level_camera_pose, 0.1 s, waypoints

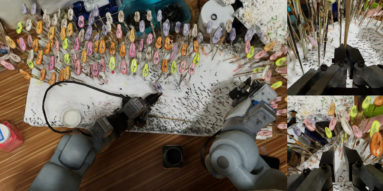R 282 978 292, 33 62 71, 76 26 -59, 14. L 47 1074 281, 73 33 60, 64 0 -77, 3. Camera 1210, 0 97 25, 100 0 0
R571744323533562571576526441014 L512768320573533560564500423003

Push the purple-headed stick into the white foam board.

R573746324537562569572528436016 L511768321573532560564500423000
